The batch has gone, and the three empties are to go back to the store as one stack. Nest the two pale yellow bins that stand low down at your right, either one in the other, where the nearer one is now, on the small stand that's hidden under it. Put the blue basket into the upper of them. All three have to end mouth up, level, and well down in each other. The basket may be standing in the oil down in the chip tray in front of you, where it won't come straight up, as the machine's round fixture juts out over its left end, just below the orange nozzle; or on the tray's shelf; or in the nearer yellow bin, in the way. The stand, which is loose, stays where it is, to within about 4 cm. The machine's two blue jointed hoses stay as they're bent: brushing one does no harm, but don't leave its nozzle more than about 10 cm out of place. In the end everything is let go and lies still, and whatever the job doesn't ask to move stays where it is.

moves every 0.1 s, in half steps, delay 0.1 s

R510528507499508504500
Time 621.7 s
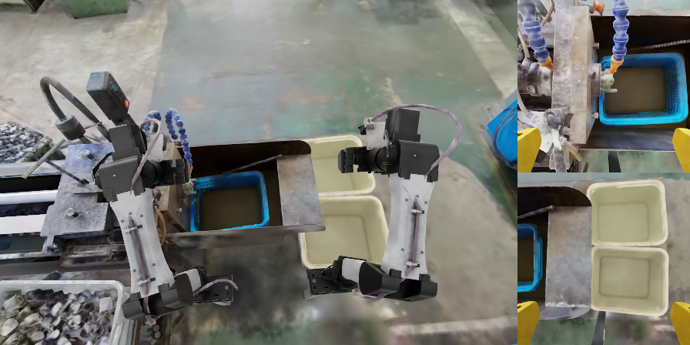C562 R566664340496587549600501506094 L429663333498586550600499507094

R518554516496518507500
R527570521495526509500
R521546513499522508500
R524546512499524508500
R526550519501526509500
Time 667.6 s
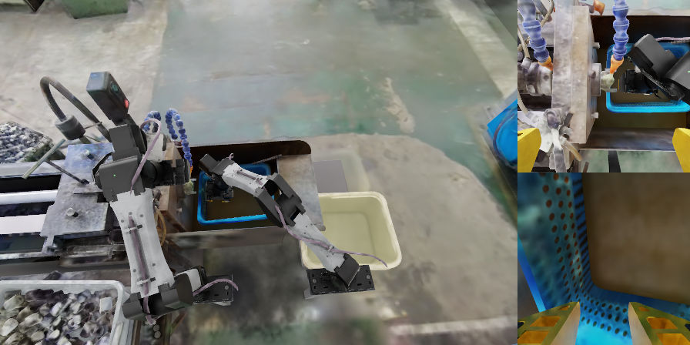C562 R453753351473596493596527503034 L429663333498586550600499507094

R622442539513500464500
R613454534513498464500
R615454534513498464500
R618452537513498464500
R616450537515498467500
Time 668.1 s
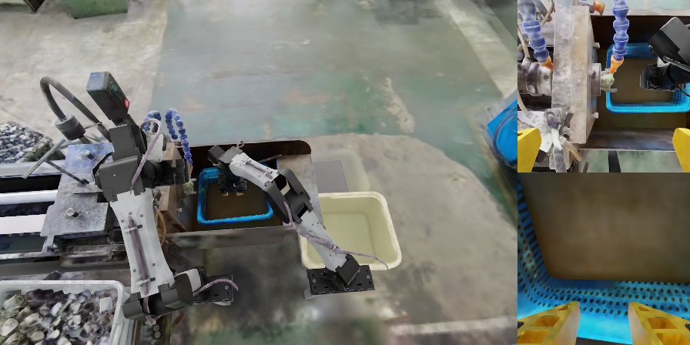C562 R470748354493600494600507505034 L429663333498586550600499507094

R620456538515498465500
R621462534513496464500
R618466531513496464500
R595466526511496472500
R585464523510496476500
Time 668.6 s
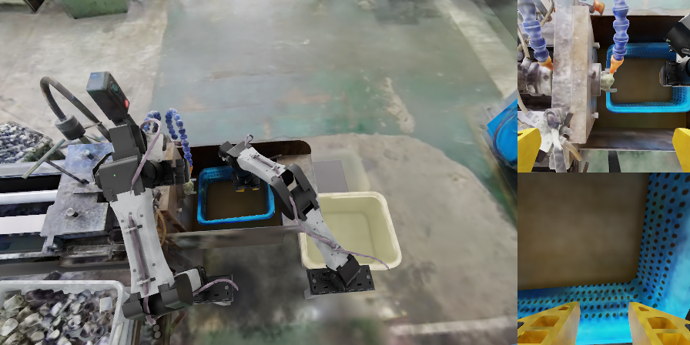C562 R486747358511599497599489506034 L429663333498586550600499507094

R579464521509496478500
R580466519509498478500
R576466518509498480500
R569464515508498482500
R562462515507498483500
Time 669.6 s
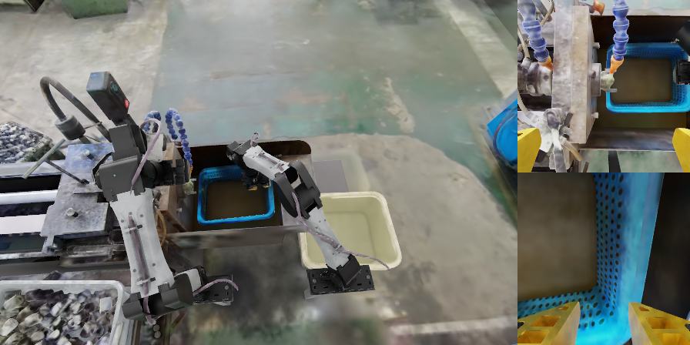C562 R497748360524597500597476508034 L429663333498586550600499507094

R545462510507500490500
R541462509507500492500
R539462508507500492500
R539462508507500492500
R539462510507500492500
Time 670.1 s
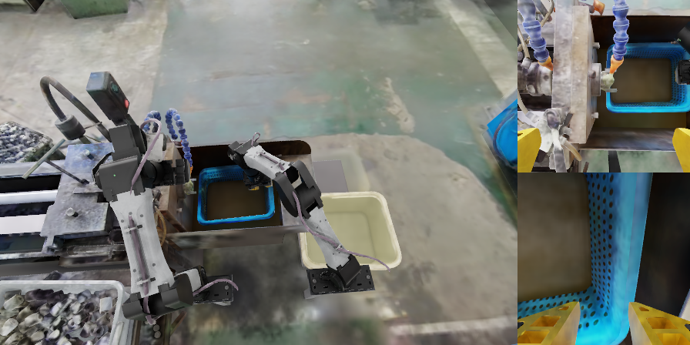C562 R499747360526597500596474508034 L429663333498586550600499507094

R530466512506500494500
R520478509
R511494499
R506504495
R501504496
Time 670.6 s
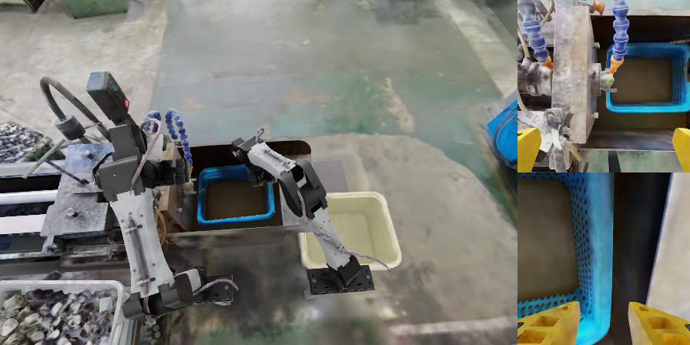C562 R503743361529596503596471507034 L429663333498586550600499507094

hold
hold
R500524500499502496500
R503546499499502491500
R504562499499504489500
R506578495498504487500
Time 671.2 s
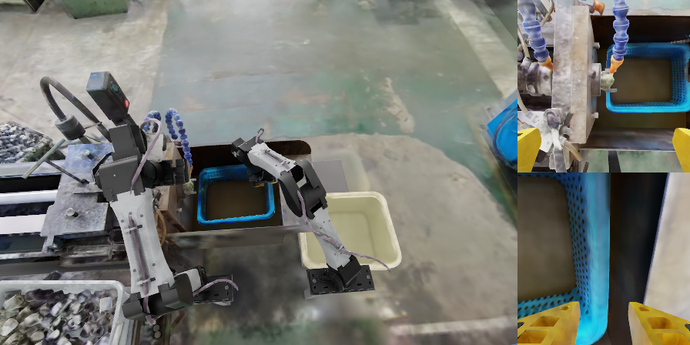C562 R504744362531595503595469507034 L429663333498586550600499507094

R504572495497504489500
R504566493497504491500
R502562494497504495500
R500562494
R502556488495502494500
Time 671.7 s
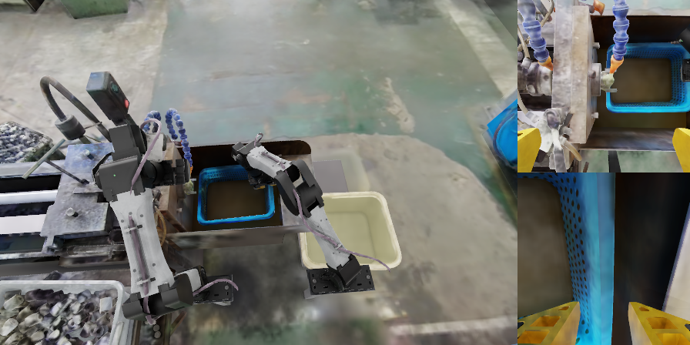C562 R504751363533594504594467506034 L429663333498586550600499507094

R502554488495502494500
R501552490497502495500
R501554490
R502556488495502494500
R502556488495502494500
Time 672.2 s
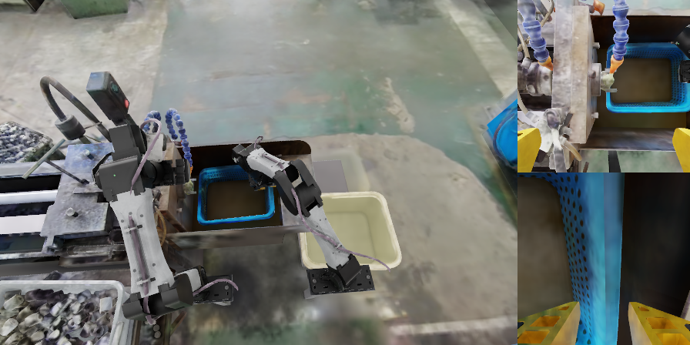C562 R504754363533594504594466506034 L429663333498586550600499507094

R502552488495502496500
R502546488495502496500
R502540488497502497500
R500540487497502497500
R502538488495502496500
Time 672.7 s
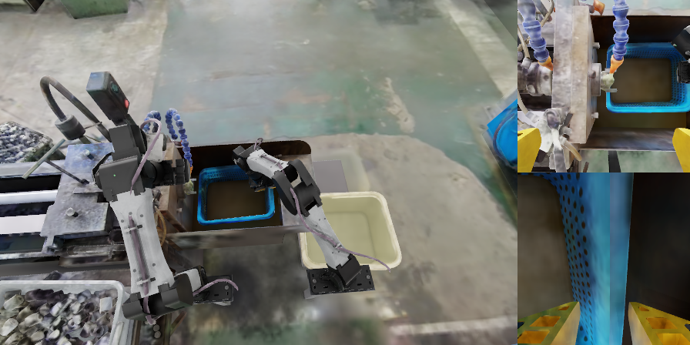C562 R505756362534594504594466506034 L429663333498586550600499507094

R499534489497502497500
R499530491
R497518495
R497508495
R495502496
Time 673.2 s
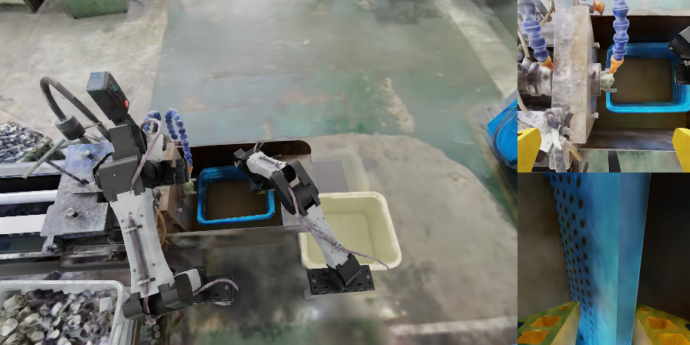C562 R505760361535594502594465505034 L429663333498586550600499507094

R497502497
R499502497
hold
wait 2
R496500499498500512500
R494500500498500527500
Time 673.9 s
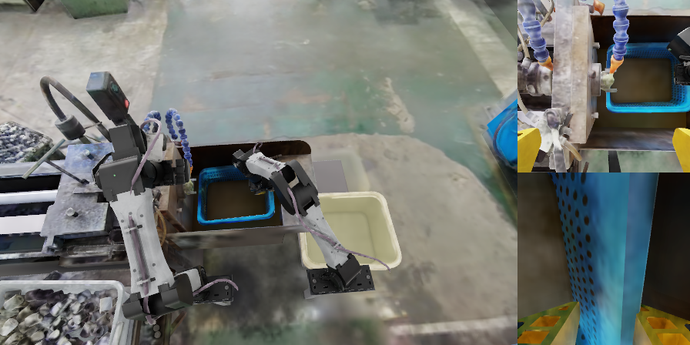C562 R505762361534594503594466505034 L429663333498586550600499507094

R492490498495500536492
R486466504496498545492
R480448517498500552492
R476448516498498552495
R477454512498496552494
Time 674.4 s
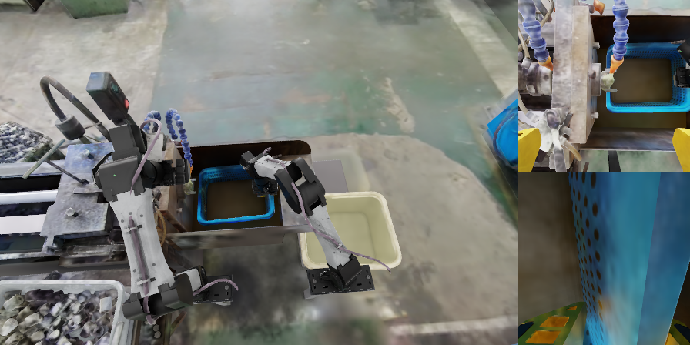C562 R504765359513599500599487505022 L429663333498586550600499507094

R477458505496496551500
R481458507498496539480
R482456509499496529481
R483458514502496520492
R497476510505500506495
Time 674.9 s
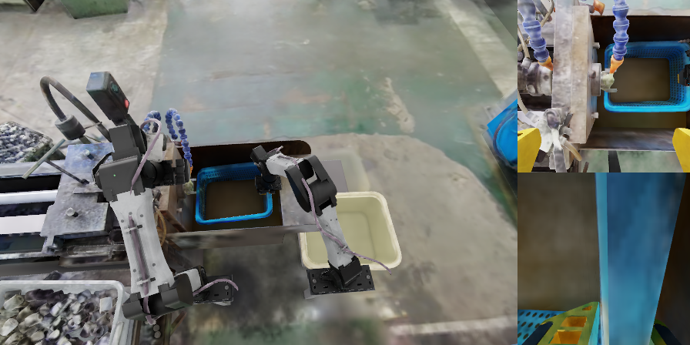C562 R501763359492600497599508505005 L429663333498586550600499507094

R499478510505500504495
R499478510503500503495
R501460496505500506495
R500446479505500506496
R507430471504500501496
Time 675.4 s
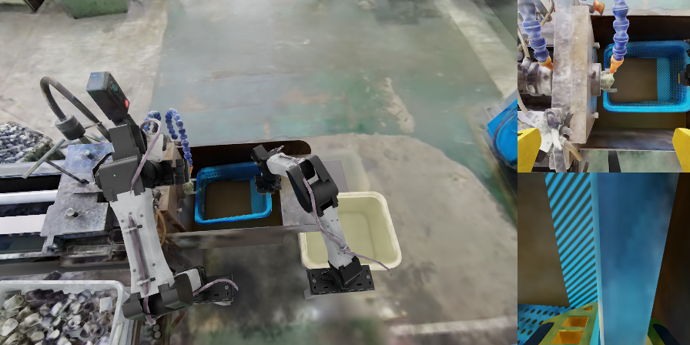C562 R502760358491600498599510505004 L429663333498586550600499507094

R505418472503500499496
R499396483505500497496
R494382494509500499496
R493372502509500497496
R494368513513500493496
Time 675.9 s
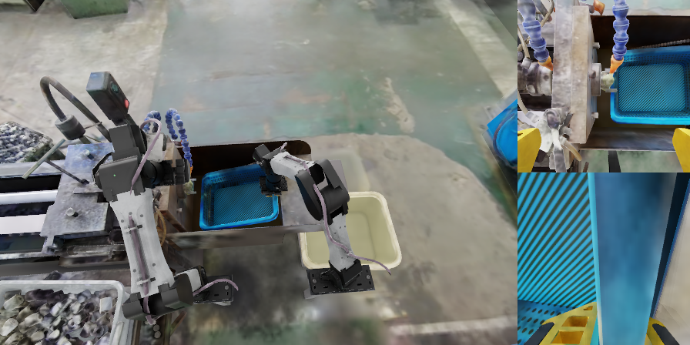C562 R509746350502600493600499505004 L429663333498586550600499507094

R492358525517500493496
R495352528519500491496
R512354529519500493496
R529364528519500493496
R548398528518502504496
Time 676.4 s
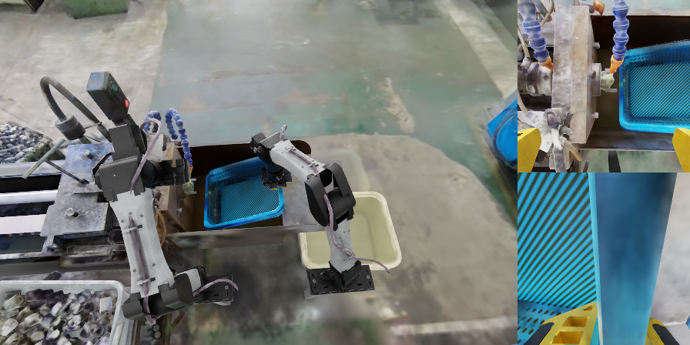C562 R514724349515599494599485506004 L429663333498586550600499507094

R564426529516502516496
R583444524510502520496
R559464512505498516496
R551476506503494518496
R549482505503492524496
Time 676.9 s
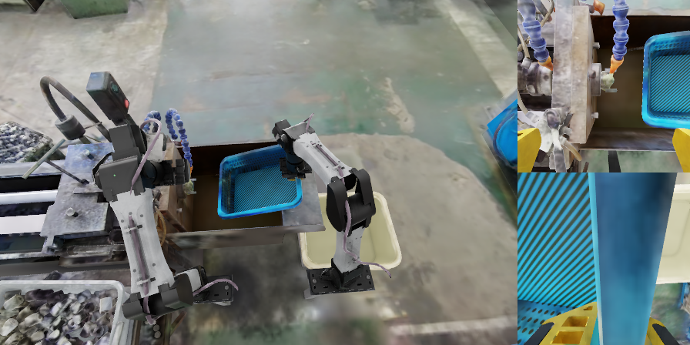C562 R529717353512599499599488502004 L429663333498586550600499507094

R565480501502492526496
R548476507505494525496
R544476506505494525496
R545480504504494526496
R558484502504494528496
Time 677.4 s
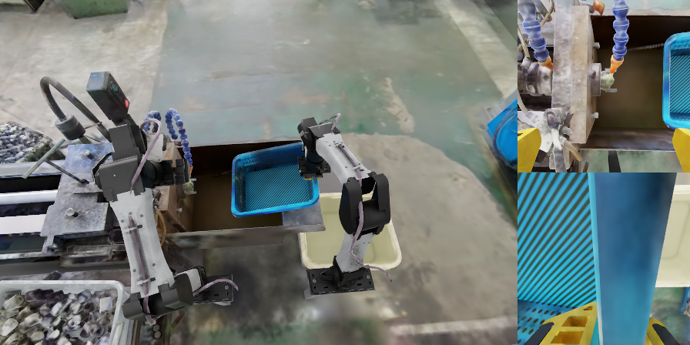C562 R544717353504600497600497502004 L429663333498586550600499507094

R541480504505494525496
R540480506507494525496
R544482506506494527496
R557482505507496532496
R540480506507496525496
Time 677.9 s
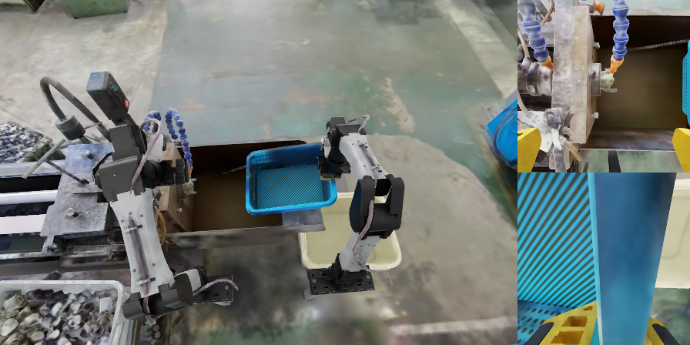C562 R560717353495600496600505499004 L429663333498586550600499507094

R537482508507494523496
R542484507507492523496
R556484509507494523496
R542484513506494521496
R540486519507492517496
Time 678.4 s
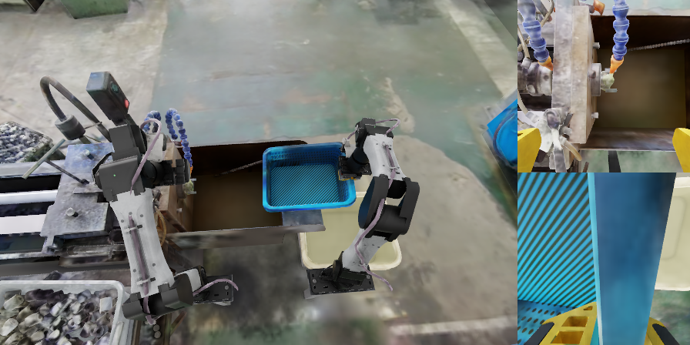C562 R574717351490599497599510497004 L429663333498586550600499507094

R547486525509492518496
R564486524510494516496
R549486524508496513496
R548488521508494513496
R554488521508494513496
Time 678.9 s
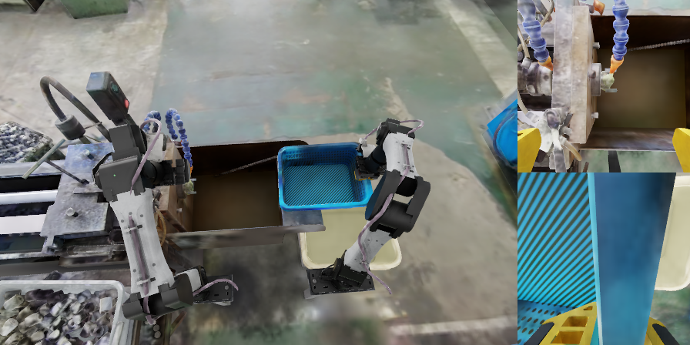C562 R586718352487599496599513499004 L429663333498586550600499507094

R572490523509496511496
R554490521509496511496
R552490521510494509496
R559488521507494511496
R575490522508496509496
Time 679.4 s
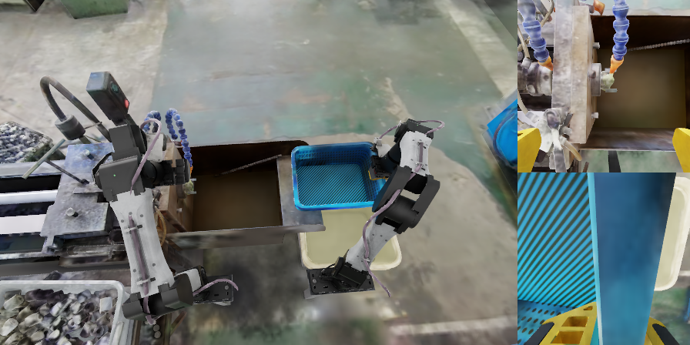C562 R600718353486599496599514499004 L429663333498586550600499507094

R559492519510498507496
R558494516508496507496
R564492518508494509496
R579494521508496507496
R562496515508498507496
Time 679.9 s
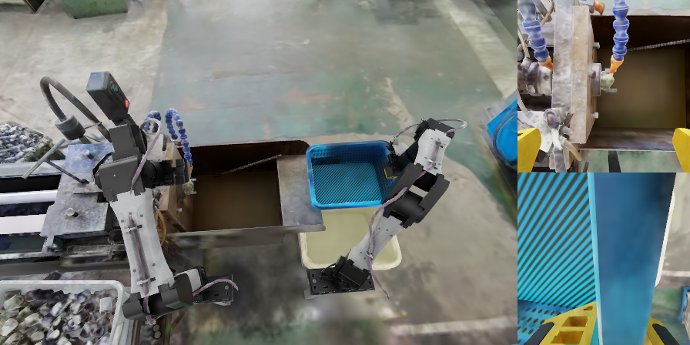C562 R615718354485599497599515499004 L429663333498586550600499507094

R560500510508496507496
R562504509508496507496
R577512510508496507496
R557510505506498506496
R541528496506498506496
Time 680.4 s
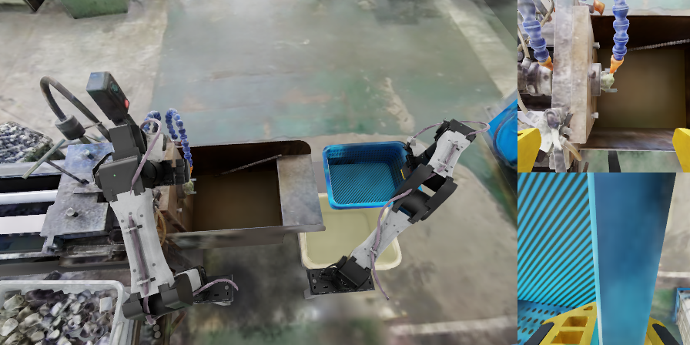C562 R630721353485599497599515499004 L429663333498586550600499507094

R530542486509496505496
R528560479508496507496
R514544475503498509496
R508540473503498509496
R505552477506498508496
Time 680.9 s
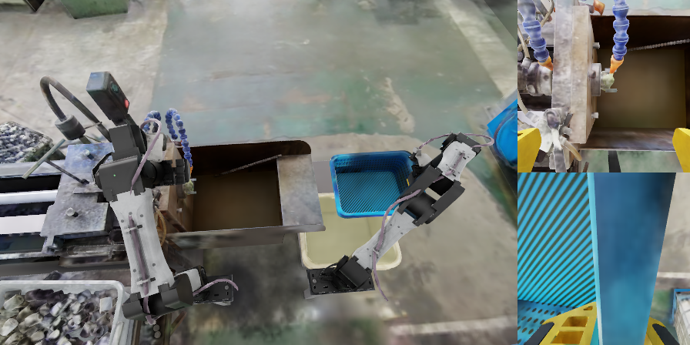C562 R636731349485599497599515499004 L429663333498586550600499507094

R504566468506500508496
R503540471506500508496
R502536473506500506496
R503542476509498505496
R501554469507498504496
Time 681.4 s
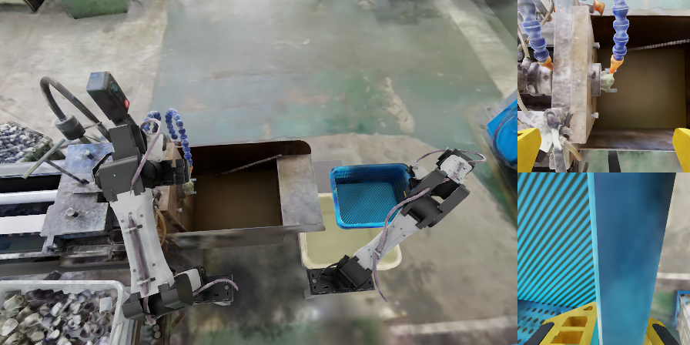C562 R638746342484599497599516499004 L429663333498586550600499507094

R502532475506500506496
R488534477506500506496
R479546481507500504496
R466554475506500506496
R473530479506500506496
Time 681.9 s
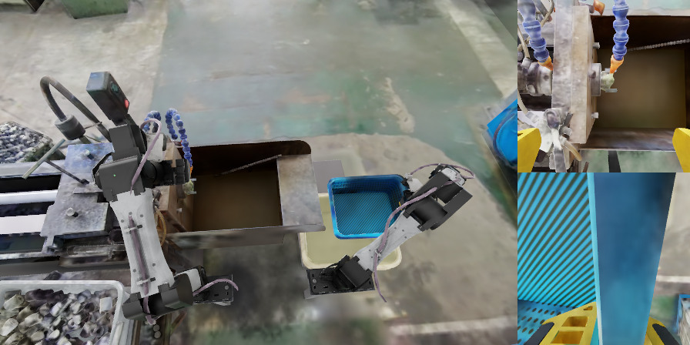C562 R635760336484599496599516499004 L429663333498586550600499507094

R475516486507500504496
R480508496510500503496
R478504497510500503496
R479500502510500503496
R484494505510500501496
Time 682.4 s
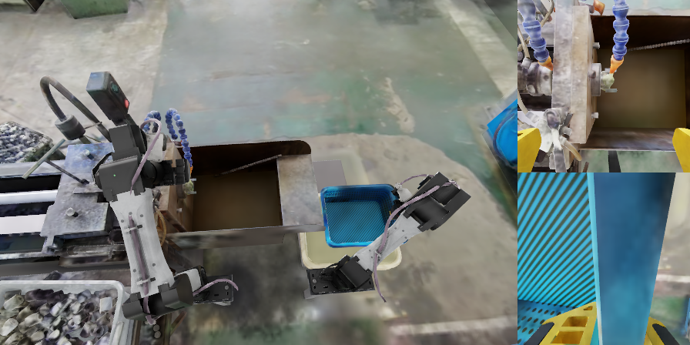C562 R630768331482598495598518499004 L429663333498586550600499507094

R488490511510500501496
R490488512510500501496
R490488512510500501496
R488490511510500503496
R488490511510500503496
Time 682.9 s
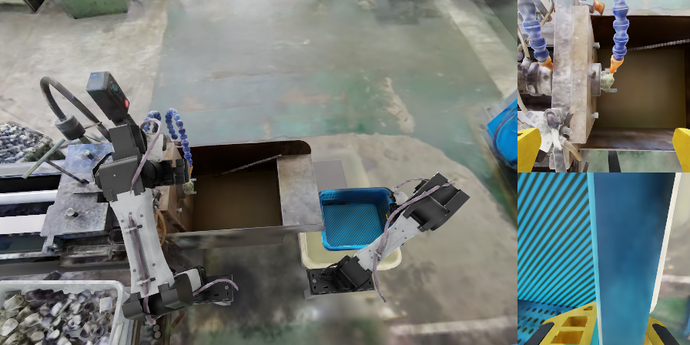C562 R628770329483598496598517499004 L429663333498586550600499507094

R491488514510500503496
R495484517510500503496
R496480520510500501496
R496480520510500501496
R496480518510502503496
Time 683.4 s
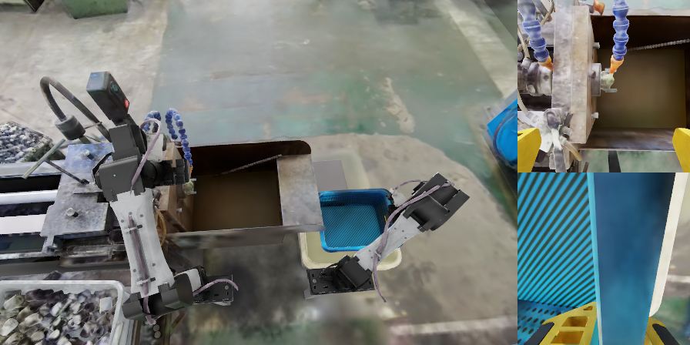C562 R627771328483598496598517499004 L429663333498586550600499507094

R498480520510500503496
R500482521510500501496
R497488516508500502496
R496492511
R496498507
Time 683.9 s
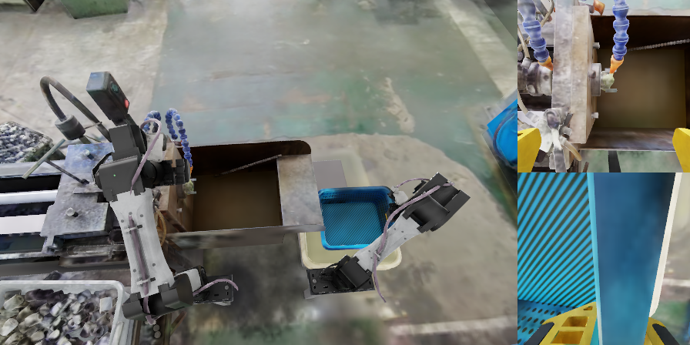C562 R627769330483598499598517499004 L429663333498586550600499507094

R498498506
hold
hold
hold
R504500501
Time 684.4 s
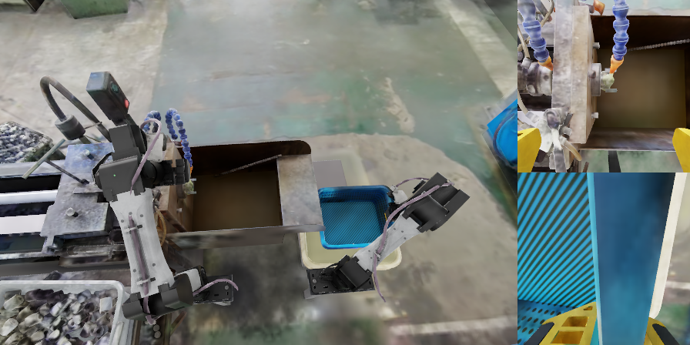C562 R626769331482598500598518500004 L429663333498586550600499507094

R506500502
R504500501
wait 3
R499530497
R495560496
R488584492496500499496
R471606478492500506496
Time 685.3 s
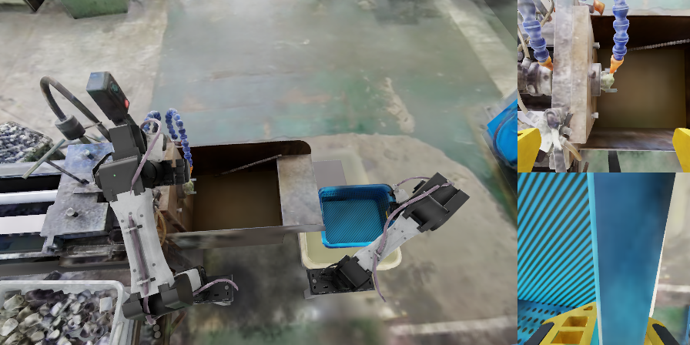C562 R629772334486599504599514500004 L429663333498586550600499507094

R460616468487500508496
R459614464487500508496
R459614464487500508496
R461612463487500507496
R467598466488502505496
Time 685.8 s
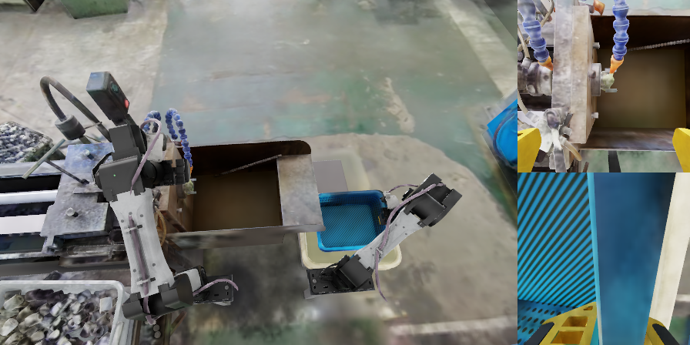C562 R627791333485599503599515501004 L429663333498586550600499507094

R474594471488502505496
R482590478491502503496
R487586481492502499496
R486564479492502499496
R484556478491500501496
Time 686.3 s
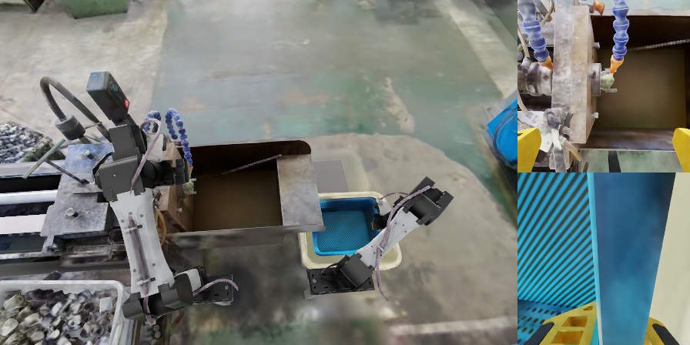C562 R625804331485599501599515501004 L429663333498586550600499507094

R485554481493500502496
R487556481493500502496
R482552478493500502496
R482548478493500502496
R482546478493500502496
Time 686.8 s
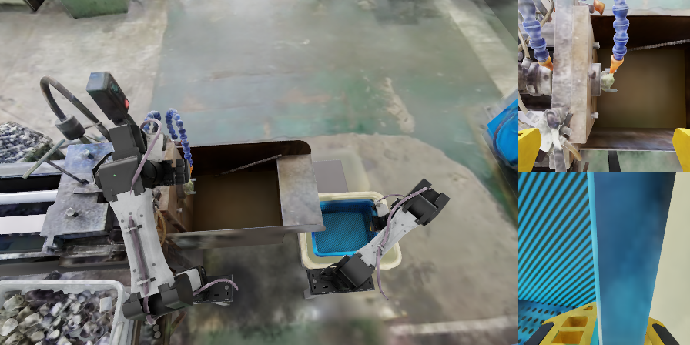C562 R625809332485599501599515501004 L429663333498586550600499507094

R482546478493500502496
R482544478491500501496
R480544477491500501496
R482538478491500501496
R483532476493502502496
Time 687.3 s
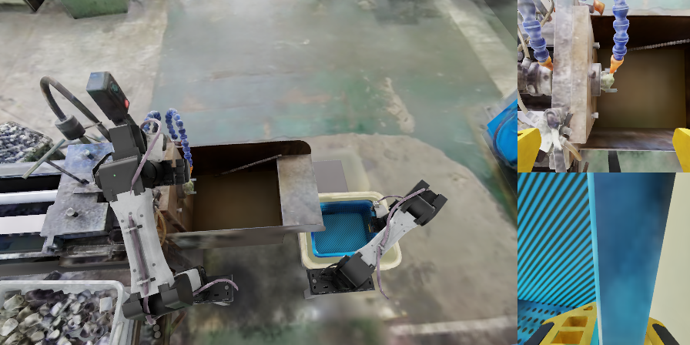C562 R625813332486599501599514501004 L429663333498586550600499507094

R483528476493502502496
R483528476493502502496
R481528473492502504496
R481528475493502502496
R483522476493502502496
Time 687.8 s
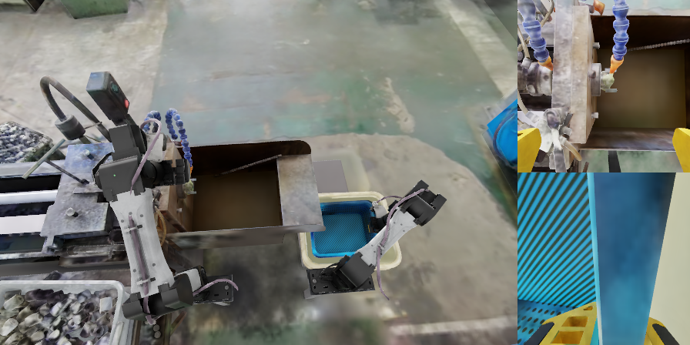C562 R625815331485599500599515501004 L429663333498586550600499507094

R487514481493500502496
R490506486
R492504491
R495502494
R495500496
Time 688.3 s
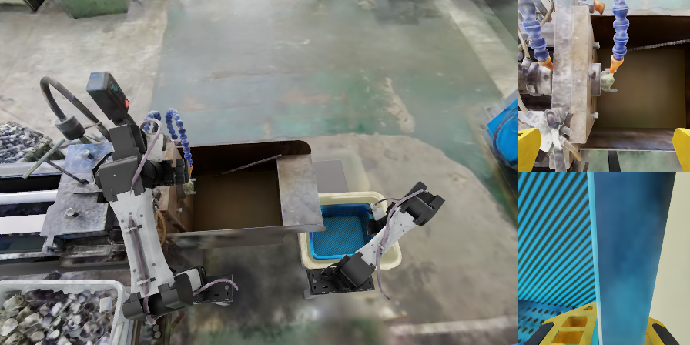C562 R624816330486599498599514500004 L429663333498586550600499507094

R495500496
R495500496
R495500496
R495500496
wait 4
R500500500500500500522
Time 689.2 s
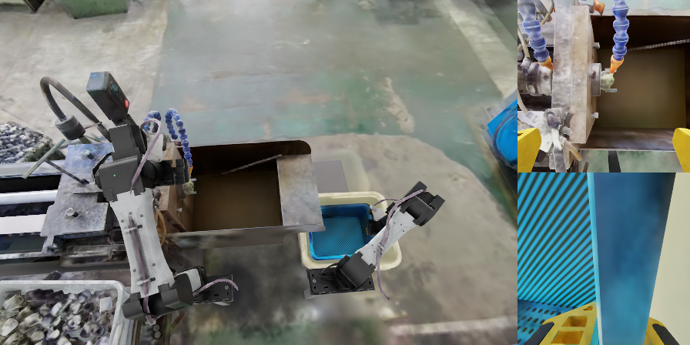C562 R624816329485599498599515500004 L429663333498586550600499507094

R500500500500500500522
R502500501500500500515
hold
hold
hold
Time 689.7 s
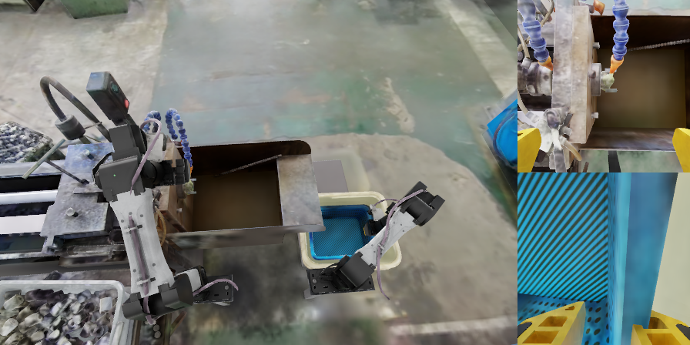C562 R623816329485599498599515500025 L429663333498586550600499507094

R508454502
R511408504
R518366508506500494513
R538342527515502486513
R533338527521502481524
R519346521524502478519
